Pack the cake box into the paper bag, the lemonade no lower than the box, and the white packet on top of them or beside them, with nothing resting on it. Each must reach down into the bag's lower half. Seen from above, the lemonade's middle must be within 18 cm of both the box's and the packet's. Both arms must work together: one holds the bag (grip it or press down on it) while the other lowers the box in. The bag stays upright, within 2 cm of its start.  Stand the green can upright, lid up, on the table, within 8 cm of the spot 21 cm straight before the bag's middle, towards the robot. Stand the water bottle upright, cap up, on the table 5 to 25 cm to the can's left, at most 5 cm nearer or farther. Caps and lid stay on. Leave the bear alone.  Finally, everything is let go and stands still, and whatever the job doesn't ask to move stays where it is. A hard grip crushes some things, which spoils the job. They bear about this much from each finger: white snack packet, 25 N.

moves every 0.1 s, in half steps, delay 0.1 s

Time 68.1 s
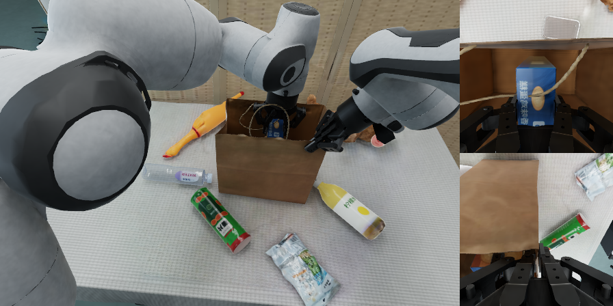C550 R553630364450586504488498401003e575531251 L534640384501600501599499488038e459543296

L484552503
L484546503
L484540503
L484536503
L484528503
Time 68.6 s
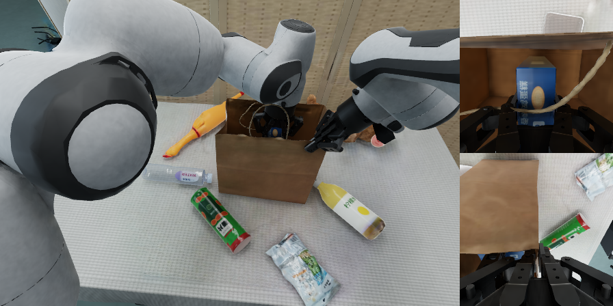C550 R553630364450586504488498401003e575531251 L534648384501600501599499488038e460545298

L484528501
L484526499502496502490
L484526495500496502490
L481526493
L482522495
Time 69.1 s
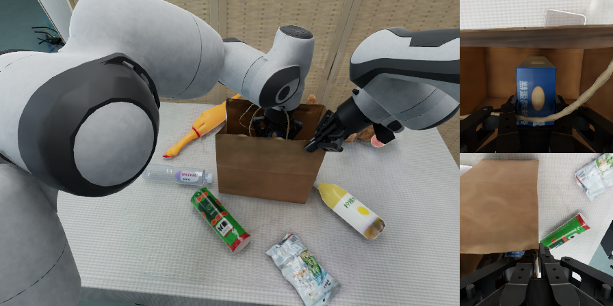C550 R553630364450586504488498401003e575531251 L534651383501600500599499488037e460546299

L482518497
L482514499
L484512501
L484510499
L488504497
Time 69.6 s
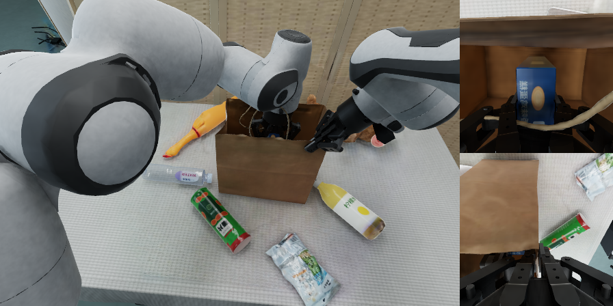C550 R553630364450586504488498401003e575531251 L533653383501600500599499489037e460546300

L492498497
L492496497
L492496497
L494496496
L498496498
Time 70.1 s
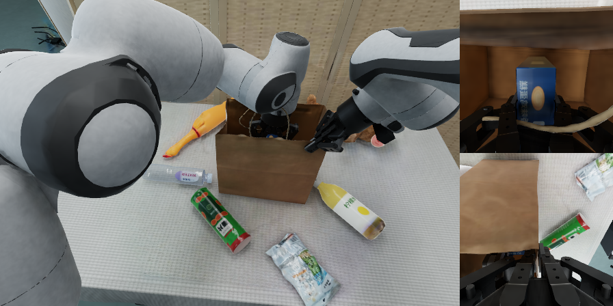C550 R553630364450586504488498401003e575531251 L532654383500600501600500490037e460545299

L502496498
L504496500
L504498500
L504498500
L504498500
L504500500
L504500500
L504500500
hold
R500500500500500500537 L504500500498500498521
R500500500500500500537 L502500500498500498521
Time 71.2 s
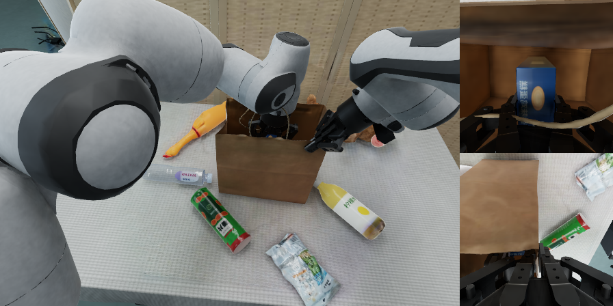C550 R553630364450586504488498401003e575531250 L532653383499600501599501490037e460545298

R500500500500500500537 L502500500498500498521
R500502500500500500524 L502500502498500500515
R500502500500500500512 L502500502
hold
hold
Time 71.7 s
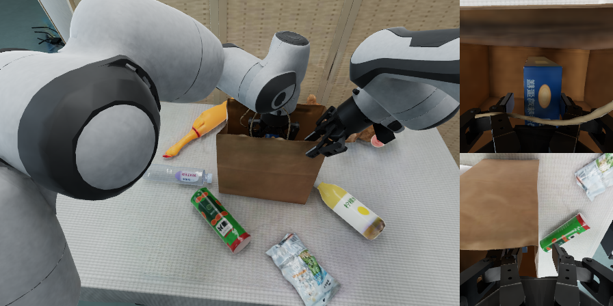C550 R553630364450586504488498401040e575531250 L532653383500600501600500490058e460545298

hold
hold
hold
hold
hold
R518470499 L502458500
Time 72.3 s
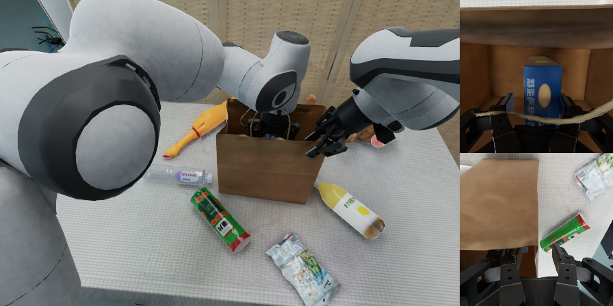C550 R553630364450586504488498401040e575531250 L532653383499600500600501490058e460545298

R536438497 L502412502
R554426494498504496540 L500386502
R568424491495506490540 L496376502
R573432489493510486540 L490380497
R553456490491508489531 L488418495
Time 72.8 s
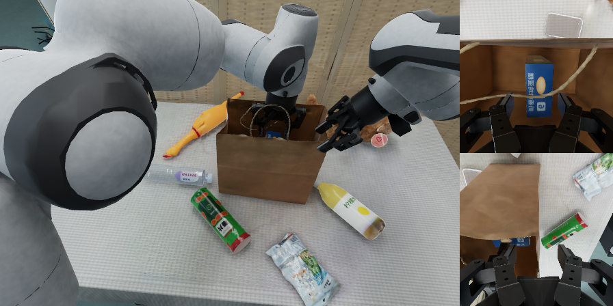C550 R559621364450587506487499401060e576531247 L534638384500600499600500490058e460543295

R557476490489512485518 L486426495
R567492487487518481506 L488426495
R579498486484522477500 L488414497
R563496489487518481500 L488430497
R569502487486520479500 L477428490502508500500
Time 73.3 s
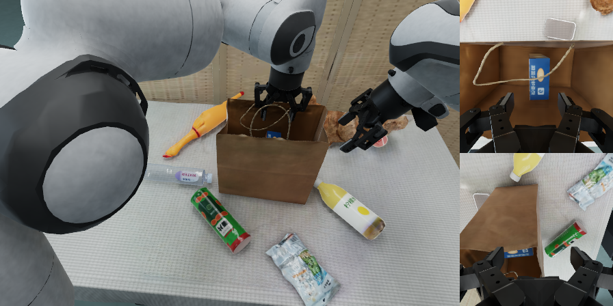C550 R569618362458591507478497403085e576531243 L533623383500600499600500490058e460540290

R577508486484524477500 L467426482502514500500
R575510487484522477500 L461432481502514500500
R579526486484526473500 L442444472502522502527
R579544486484528471500 L429458461504532502527
R566544491486524475500 L433476461504528502526
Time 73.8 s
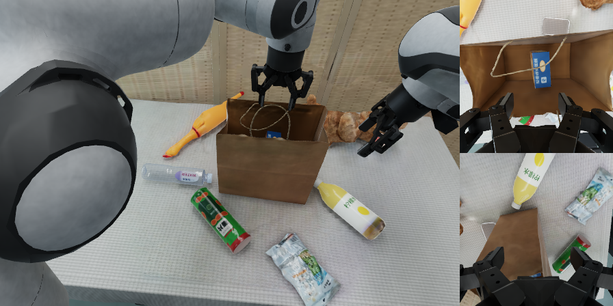C550 R582620360470595505465493407085e576531243 L530611381502600498598498479065e459538285

R554566496486526473500 L420494454504530502514
R548582501486528471500 L412508446504534504500
R540576503486526473500 L420512452504530504500
R530584504486526473500 L414516452506530504500
R527590506486528471500 L410516452508532501500
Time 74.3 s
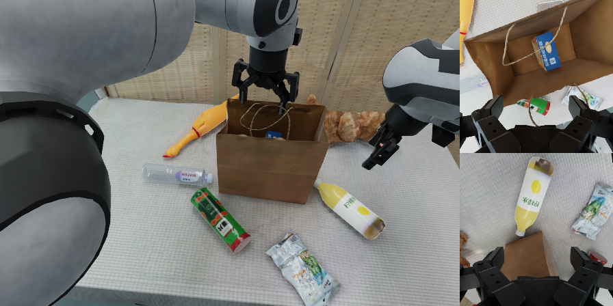C550 R589631358483599501450492414085e576531246 L520609374502600496590496457085e458534274

R523578506488524473500 L419516460508528501500
R519584507488526471500 L413516458510530501500
R517588509486528471500 L410516454510532501500
R517576509488524473500 L421514460510528501500
R517584511488526473500 L415514456508528501500
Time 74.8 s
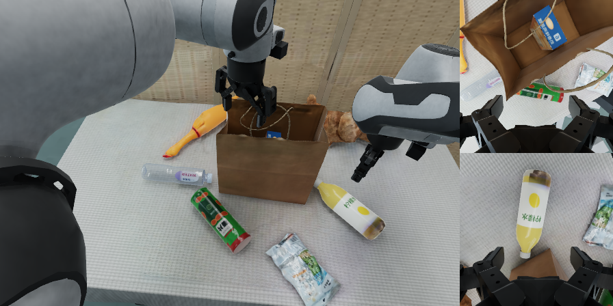C550 R590648357499600494435495424085e575531255 L507611366502600495577495436085e457532261

R519590513488528471500 L412514452508532501500
R517578513490524475500 L423514457508528501500
R515586513493516482500 L418516454508530501500
R513590515497508488500 L418516452508532499500
R515580517499506490500 L427516455508528499500
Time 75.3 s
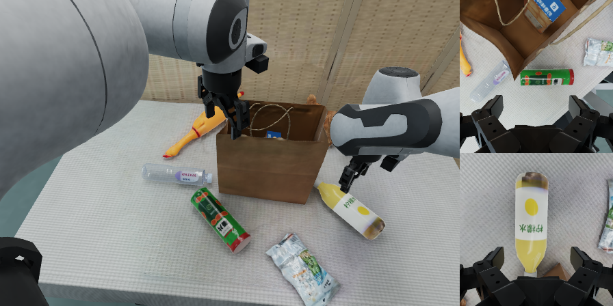C550 R590661357508599488426497432085e574533265 L497612360502600494563494422085e457531252

R515556513499504490500 L420516452510532499500
R515532511499502492500 L416516446510536499500
R515512511499502492500 L431514455510528499500
R513502511501502492500 L426516449508530499500
R513500513501502492500 L422516447508534499500
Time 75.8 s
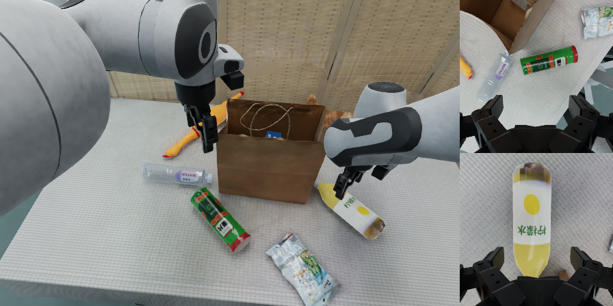C550 R590669357509599487426498433085e575535271 L485614353501600494543494410085e455532242

R513500511502502494500 L435516455508528499500
R511500511 L426518451508530499500
R509502509 L420518446508536499500
R507502508 L430516453508530501500
R504504506 L426516451508530501500
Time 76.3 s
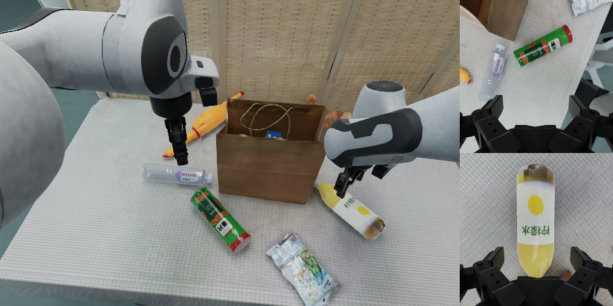C550 R591668358511599488425500434085e575535271 L474616346503600493522493403085e453533233

R504506502 L426516451508530503500
R504506502 L426516453506530506500
R502504500 L439514462507520508500
L445514464507518508500
L451512465507516508500
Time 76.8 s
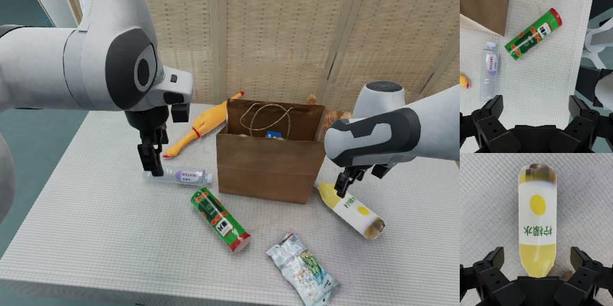C550 R592669359511599487425500434085e575536273 L465617340504600494503494400085e451535226

L454512467504516506500
L454512469504514506500
L456512471504512506500
L458510473504512506500
L460510473505510508500
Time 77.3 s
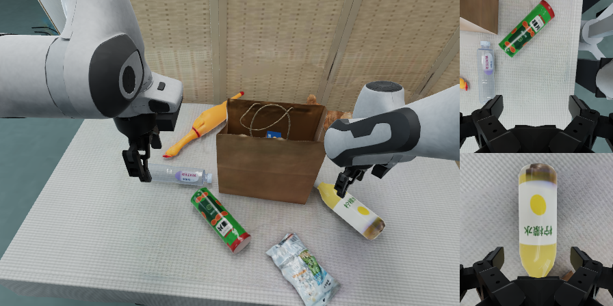C550 R592669359511599487425500434085e575536273 L461618338504600494495494400085e450537223

L462510473505510508500
L464510475507508508500
L470510478506506506500
L472510480506504506500
L477508482504502506500
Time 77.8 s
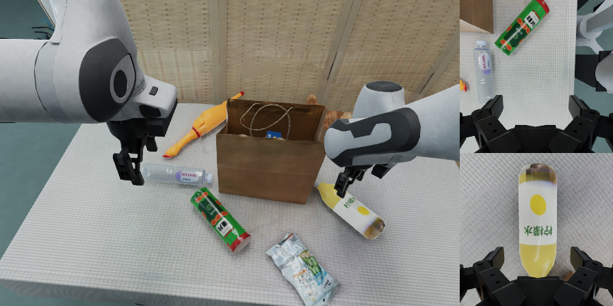C550 R592669359511599487425500434085e575536273 L459618336504600494490494401085e449537221

L477508484504500506500
L477508486505500508500
L477510486505500508500
L483508487504500506500
L489506491
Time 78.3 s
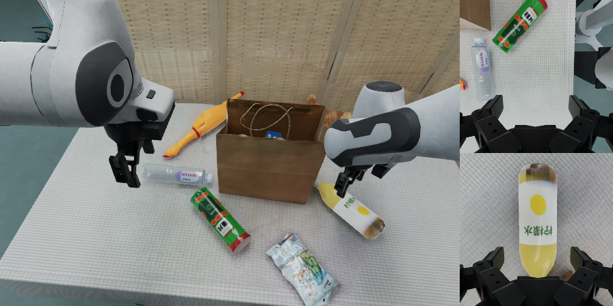C550 R592669359511599487425500434085e575536273 L457619335502600494489494401085e449538220

L496502498
hold
L500500506
L500502506
L500502504
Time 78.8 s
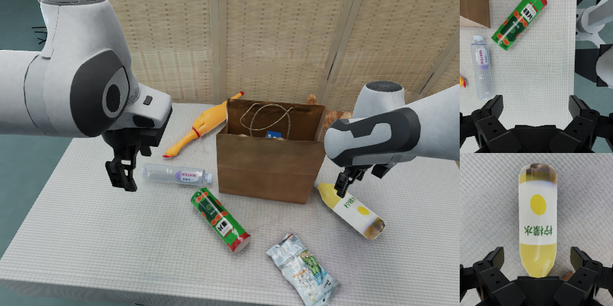C550 R592669359511599487425500434085e575536273 L455619334501600497489497401085e449539217

L500502504
hold
hold
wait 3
R504530496500498498500
R510558495502496498500
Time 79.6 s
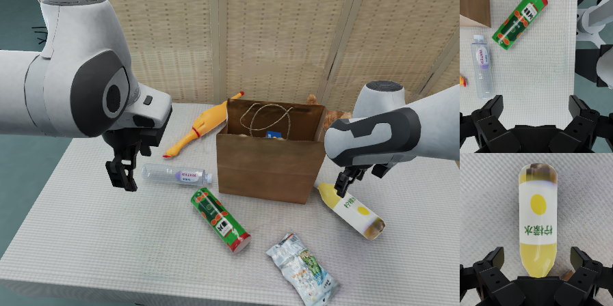C550 R592669359511599488425500434085e575536273 L455619334501600496489497401085e449539217

R512572497
R514584497
R514582497 L500496502
R514574501 L500494502
R514564503 L500494502
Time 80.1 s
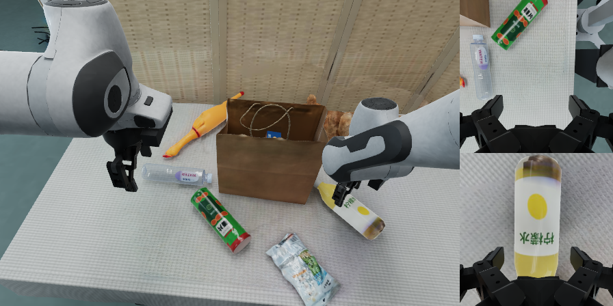C550 R593679357512599489427501432085e575538277 L455620334501600496489496401085e449539218

R512554503 L500496502
R512544505
R510536503
R510532501
R510532499498506500500
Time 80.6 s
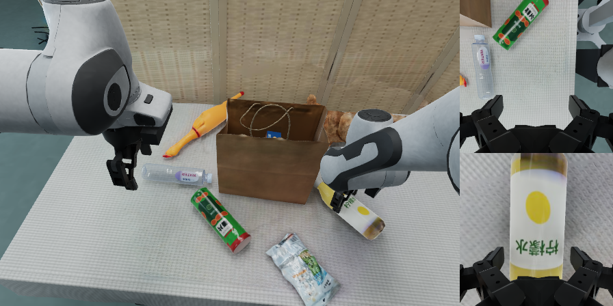C550 R594687356512599489427501432085e576541283 L456619335501600496489496401085e449539218

R510532497498506500500
R508532497498506500500
R508528499498506500500
R506522502498506500500
R506518506500506500500
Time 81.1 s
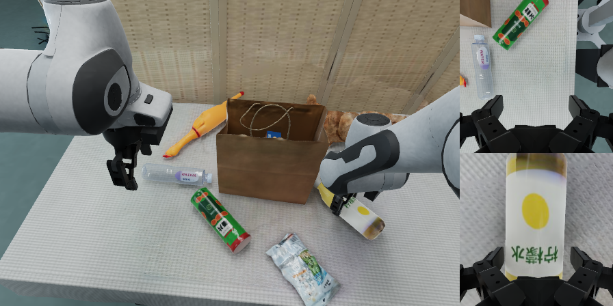C550 R594689354512598487427500432085e576542284 L456620335501600496489496401085e449539218

R506516506500506500500
R507516508500506500500
R506516506500506500500
R507514508500506500500
R505512508
R501506508
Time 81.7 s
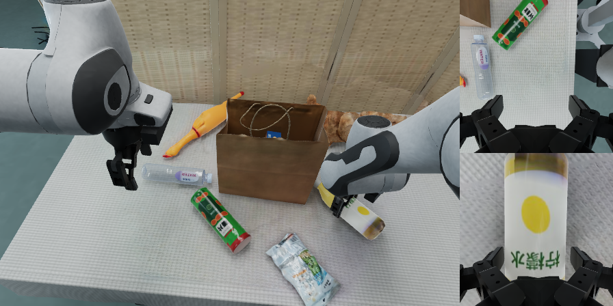C550 R595691354512598487426500433085e577542285 L456619334501600496489496401085e449539218

R499502508
R496500506
R496498504
hold
hold
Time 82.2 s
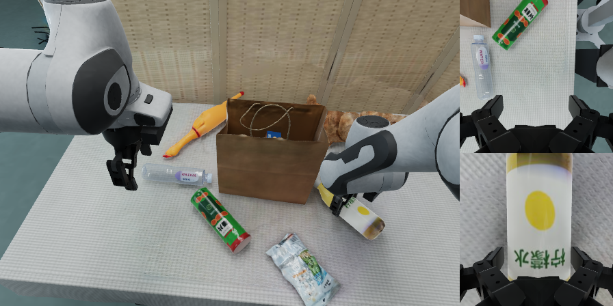C550 R595691356512598487425500434085e577543287 L456619334501600496489496401085e449539218

hold
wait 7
R500498496500500500460
R500498498500500500460
R500498498500500500460
R500498498500500500460
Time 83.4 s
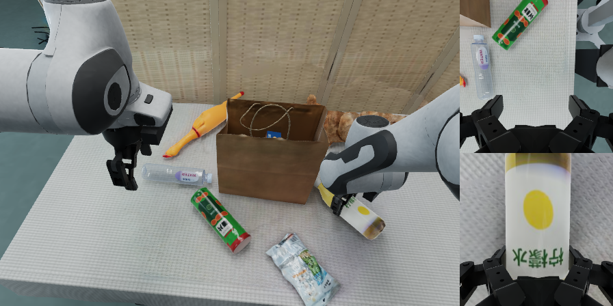C550 R595691355512598487425500434069e577543287 L456619334501600496489496401085e449539218

R500498498500500500460
R500498498500500500460
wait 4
R502474498
R504450498
R504418498511498509490
